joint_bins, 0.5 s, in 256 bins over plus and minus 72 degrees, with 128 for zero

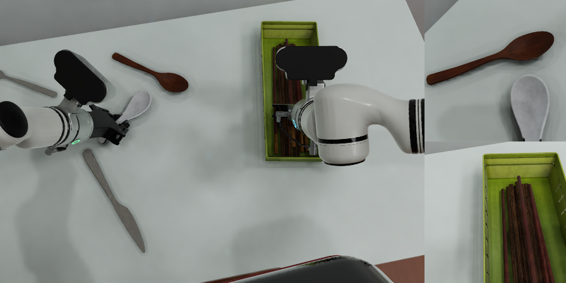R joints 51 92 -156 -82 28 64 97, 435 -202 39, 49 -12 -86, -25 -97 0, 6. L joints -56 -102 138 25 -105 -36 62, 497 123 15, 35 -37 -86, -83 -55 -10, 17. Camera 110 33 781, 37 -9 -92, -24 -97 0

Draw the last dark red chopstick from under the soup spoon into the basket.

128 128 128 129 128 128 128 85 128 128 128 128 128 128 128 57
